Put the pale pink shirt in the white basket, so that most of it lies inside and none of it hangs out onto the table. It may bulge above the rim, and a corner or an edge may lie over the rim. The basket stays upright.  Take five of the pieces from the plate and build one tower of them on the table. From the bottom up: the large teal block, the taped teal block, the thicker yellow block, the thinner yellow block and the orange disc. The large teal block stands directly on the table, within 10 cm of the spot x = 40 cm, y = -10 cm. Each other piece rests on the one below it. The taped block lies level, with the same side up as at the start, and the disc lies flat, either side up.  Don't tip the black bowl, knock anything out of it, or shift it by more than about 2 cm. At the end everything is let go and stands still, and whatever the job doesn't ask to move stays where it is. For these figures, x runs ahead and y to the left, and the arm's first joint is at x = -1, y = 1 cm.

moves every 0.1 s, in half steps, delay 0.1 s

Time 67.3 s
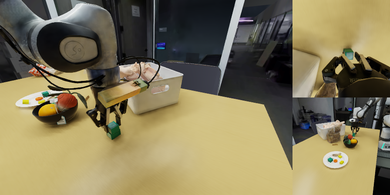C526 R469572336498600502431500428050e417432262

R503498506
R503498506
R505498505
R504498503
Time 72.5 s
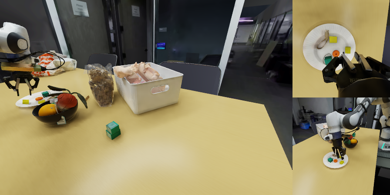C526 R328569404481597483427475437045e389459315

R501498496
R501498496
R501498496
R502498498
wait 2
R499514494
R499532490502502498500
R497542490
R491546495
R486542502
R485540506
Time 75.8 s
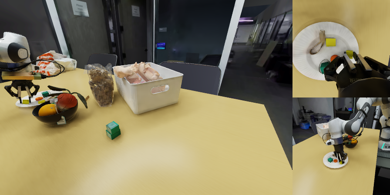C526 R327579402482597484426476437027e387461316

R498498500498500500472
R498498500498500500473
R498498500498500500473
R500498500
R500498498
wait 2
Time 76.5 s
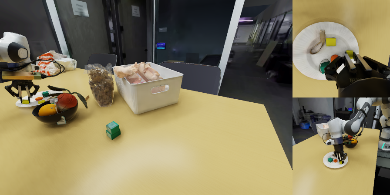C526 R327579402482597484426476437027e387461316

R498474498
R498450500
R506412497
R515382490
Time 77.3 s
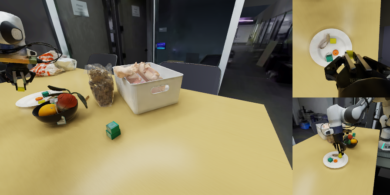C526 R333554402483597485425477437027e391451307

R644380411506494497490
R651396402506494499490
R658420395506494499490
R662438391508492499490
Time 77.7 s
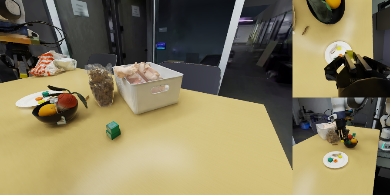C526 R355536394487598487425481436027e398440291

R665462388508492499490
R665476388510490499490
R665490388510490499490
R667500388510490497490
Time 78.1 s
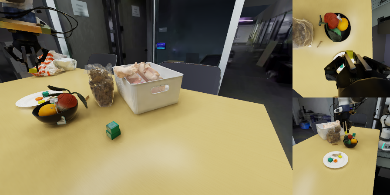C526 R381530382488599489426484435027e404434274

R668504392511490495490
R668508396513490494490
R667508400513490492490
R665508405515490492490
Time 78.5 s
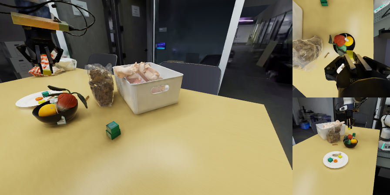C526 R404529370490599490427486434027e407431261

R664512409517488492490
R662516413517488492490
R661530415517488492490
R659542419517488492490e488508435
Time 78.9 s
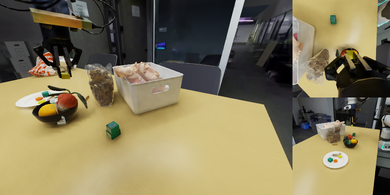C526 R433530355493600493428490432027e409432248

R652566424517488492490e491506459
R644586429515488490490
R623606438513488490490
R606620448511488491490
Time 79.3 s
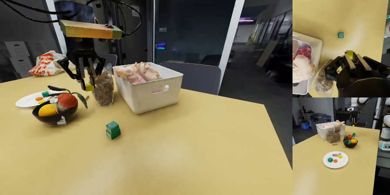C526 R456540344495600498429495430027e409432245

R580618464509490493490
R563610476507490493490
R541600489505492493490
R526592497505492493490
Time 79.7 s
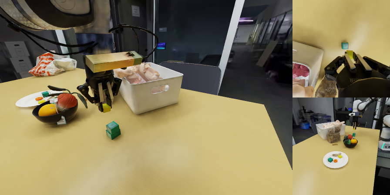C526 R466554338496600500429497429027e412432250

R512576502505492493490
R506560503507492495490
R503538506508494497490
R501520506508494499490
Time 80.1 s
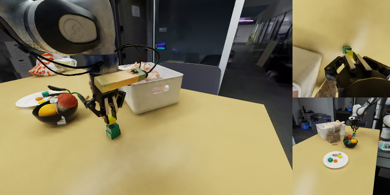C526 R468565337498600498430497429027e415432258

R499508508508494499490
R499502508510494499490
R499502508510494499490
R499502508510496499490
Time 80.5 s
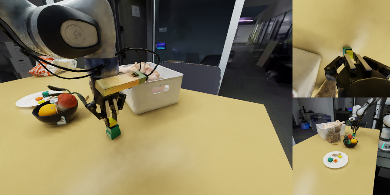C526 R468567337498600498431497428027e415432259

R497502504508496499490
R496502501
hold
R498498498
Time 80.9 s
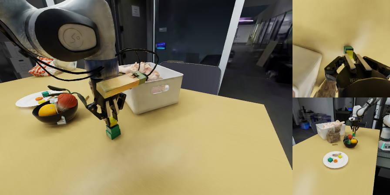C526 R468567338499600501432500427027e415432259

R498496498
R500496498
R500496498
hold
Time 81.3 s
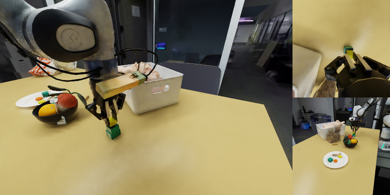C526 R468567338499600502432501427027e415432258

hold
hold
hold
hold
R500500500498500500520
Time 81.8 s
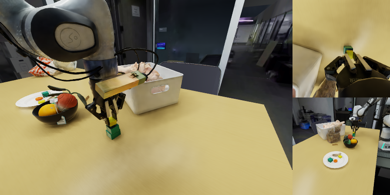C526 R468567338499600503432501427027e415432258

R500500500498500500520
R500500500498500500520
R500500500498500500514
R500500500498500500505
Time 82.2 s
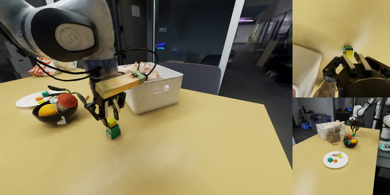C526 R468567338499600503432501427047e415432258

hold
hold
hold
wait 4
R502472502
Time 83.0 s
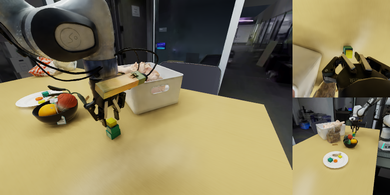C526 R468567338498600502432500427047e415432257

R502446502
R491406509500506498500
R479376513501510496500
R443358529501524494500
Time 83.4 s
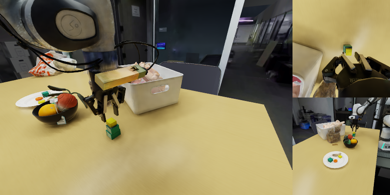C526 R467558340497600501431499427047e412432253

R414352541501538494500
R382370557501544492500
R365392567501546492500
R349424578499558492500
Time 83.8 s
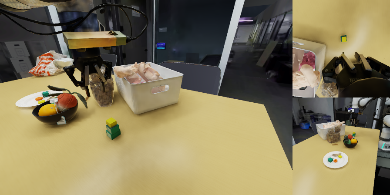C526 R452537348501600501419502441047e406432244

R337450585499572494500
R332472592499580496500
R331486596499582496500
R333498600500580498500
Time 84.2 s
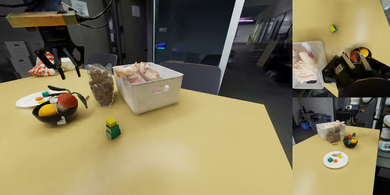C526 R430530358506600501405506469047e402432244

R331506602498578498500
R332508606498576498500
R330510608498576498500
R332512610496576499500
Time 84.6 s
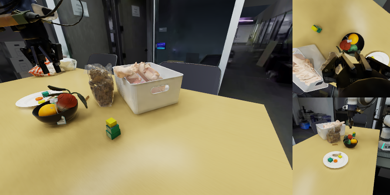C526 R404529372509600499401509507047e400432256

R335514612496576497500
R339526613495582495500
R337538615495588493500
R345568610495576495500
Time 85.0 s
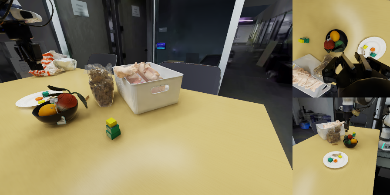C526 R379530385510599495411511544047e401434274

R350594608496562497500
R375634594496548497500
R397660579496542497500
R425664562496534497500
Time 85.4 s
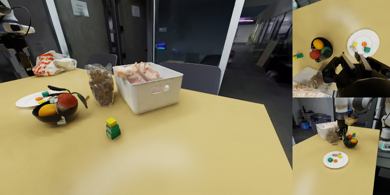C526 R356544398509599490430514570047e399444298

R443658556499528496500
R461632545504518498500
R473610538506512497500
R483570526506506497500
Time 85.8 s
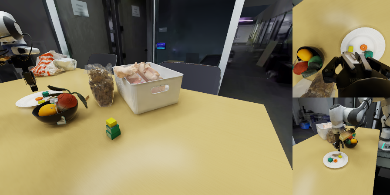C526 R349563402509599487438516576047e397453311

R491540521506504497500
R494520517506502497500
R496512517506502497500
R496512513506502497500
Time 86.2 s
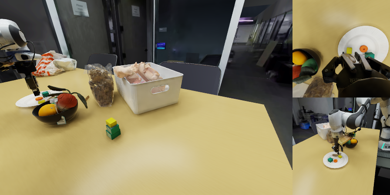C526 R348568404509599487439516577047e396457314

R497514510506502497500
R495516509
R497514504
R498508502
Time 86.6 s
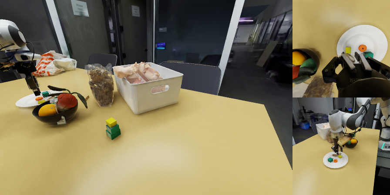C526 R348569405510599488439515578047e395457315

hold
hold
hold
hold
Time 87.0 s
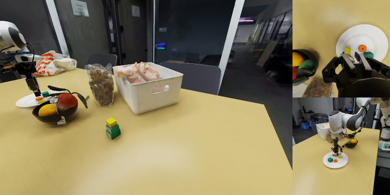C526 R348570406510599489439515578047e395457315

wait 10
R501500496
R501502496
R501502496
R503518494
R503536492500502500500
R503544494
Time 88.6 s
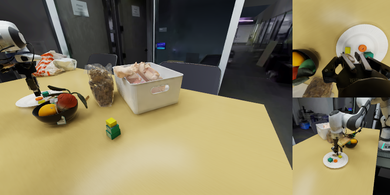C526 R348570405510599489439515578047e395457315

R503548496
R502546500
R502542504
R501536506
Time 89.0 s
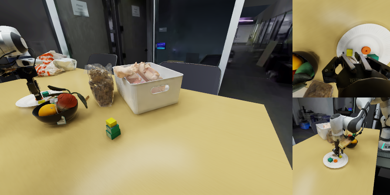C526 R348576403510599489440515579047e395458315

R501530506
R499522508
R497516508
R497512508
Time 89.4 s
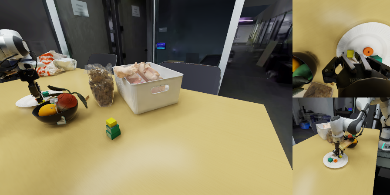C526 R349578403509599488440515579047e395459316

R497512508
R497512508
R497510508
R497508506
R497504504
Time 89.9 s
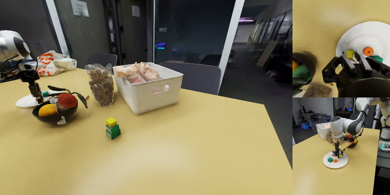C526 R349580403509599489440514579047e395459316

R497500504
R497498504
R499498504
R499498504
